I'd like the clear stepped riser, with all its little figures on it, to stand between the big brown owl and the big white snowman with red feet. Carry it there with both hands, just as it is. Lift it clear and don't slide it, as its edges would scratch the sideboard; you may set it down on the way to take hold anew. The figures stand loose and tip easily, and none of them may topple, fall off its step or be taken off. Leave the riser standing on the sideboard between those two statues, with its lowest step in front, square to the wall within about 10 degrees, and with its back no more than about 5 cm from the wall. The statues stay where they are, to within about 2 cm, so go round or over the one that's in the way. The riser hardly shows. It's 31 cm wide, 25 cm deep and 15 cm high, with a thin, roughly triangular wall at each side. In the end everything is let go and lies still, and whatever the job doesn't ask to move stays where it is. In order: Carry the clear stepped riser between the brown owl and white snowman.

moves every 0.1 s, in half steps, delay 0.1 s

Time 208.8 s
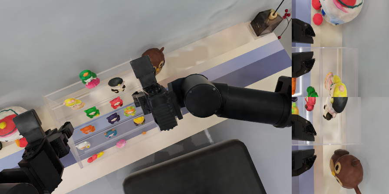C576 R499689299483590540592500540019e593619266 L431687268480587546592499540019e428575177

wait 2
R502496496 L501494498
R502492496 L501490498
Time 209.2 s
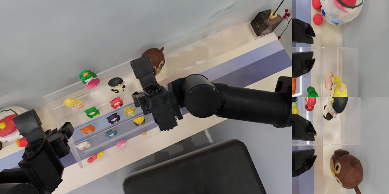C576 R499689298483590540592500540019e593619266 L431687268480587546592500540019e428575177

R502472490 L501472492
R503452488 L503456488
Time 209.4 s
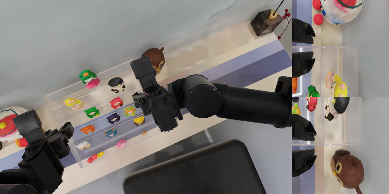C576 R500688297483590540591499540020e593619266 L431686268481587546592499540019e427573176

R504438480e517494516 L506442481
R508434477e519494517 L509438474
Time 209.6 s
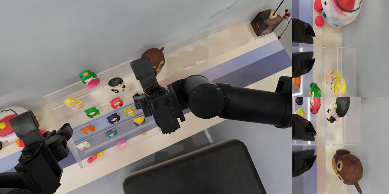C576 R501684295484590539592499540020e595619267 L432681266480587546592499540019e426567176

R509436474 L512442468
R507440468 L513450464
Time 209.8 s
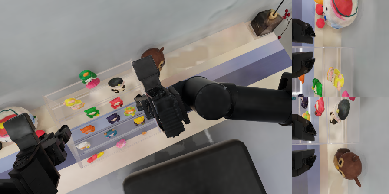C576 R502678293484590540591499540020e597618269 L433675264480586546592499540019e425560175

R506460476 L510468472
R505472502509498500500 L505484483
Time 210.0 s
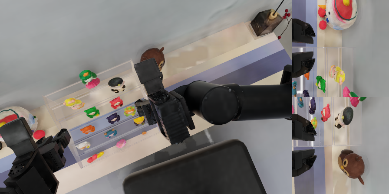C576 R503673289483591538592501540020e598614275 L434670261480586546592500540019e425553175

R501488498 L503494493
R500492500
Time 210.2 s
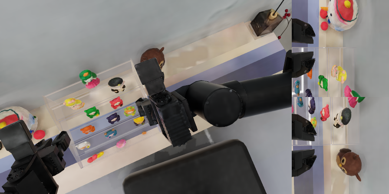C576 R503671289483590540592500540020e598610280 L435669259480587546592500540019e425550175

R499496502
R499494502
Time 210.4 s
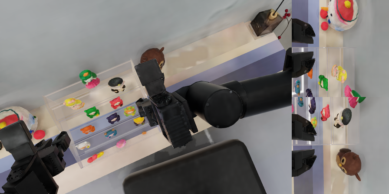C576 R503671289483590540592499540020e598609281 L435669259480587546592500540019e425550175

R499496502
R499496502
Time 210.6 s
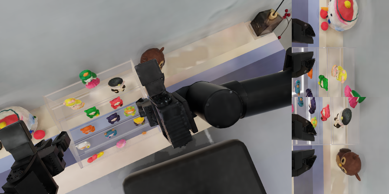C576 R504671289483590540592499540020e598609282 L435669259480587546592500540019e425550175

R498496504
R499496502
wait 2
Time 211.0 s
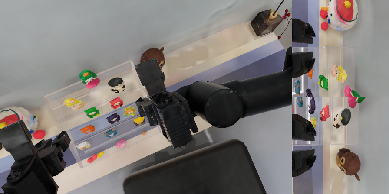C576 R503671289483590541592499540020e598609282 L435669259480587546592500540019e425550175

hold
hold
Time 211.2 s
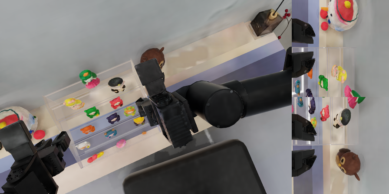C576 R503670289483590541592499540020e598609282 L435669259480587546592500540019e425550175

hold
hold
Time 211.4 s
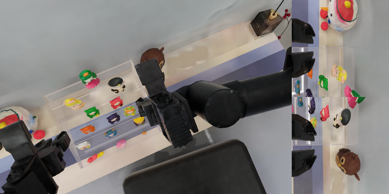C576 R503670289483590541592499540020e598609282 L435669259480587546592500540019e425550175

hold
hold
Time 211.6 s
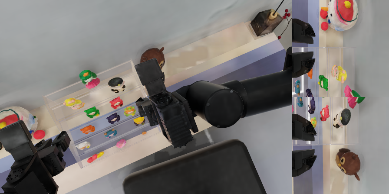C576 R503670289483590541592499540020e598609282 L435669259480587546592500540019e425550175

hold
hold
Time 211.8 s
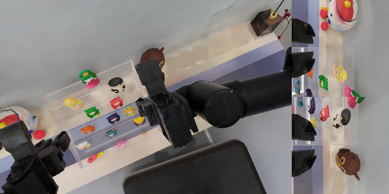C576 R503670289483590541592499540020e598609282 L435669259480587546592500540019e425550175

hold
hold
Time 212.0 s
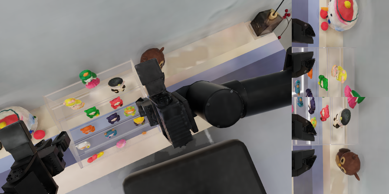C576 R503670289483590541592499540020e598609282 L435669259480587546592500540019e425550175

hold
hold
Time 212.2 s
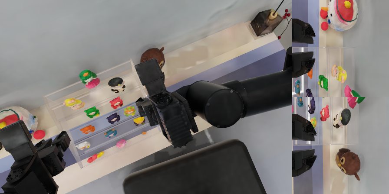C576 R503670289483590541592499540020e598609282 L435669259480587546592500540019e425550175

done
